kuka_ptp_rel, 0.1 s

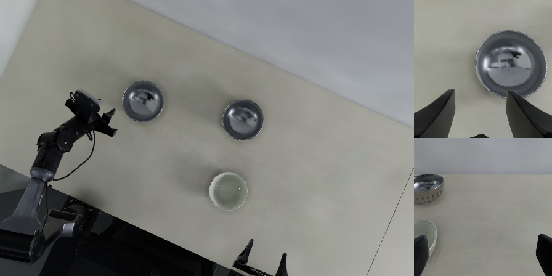R joints 4 1 0 1 21 0, 176 -289 177, 95 5 -30, 5 -100 -2, 100. L joints 14 84 -51 -30 31 44, 361 329 182, 59 -11 -80, -16 -99 2, 48. Camera 373 -3 1327, 3 1 -100, 42 -91 0

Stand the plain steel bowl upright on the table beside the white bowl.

L: PTP_REL {A1 0.16, A2 3.24, A3 -2.14, A4 -0.67, A5 0.58, A6 0.91}
L: GRIP(44.5)
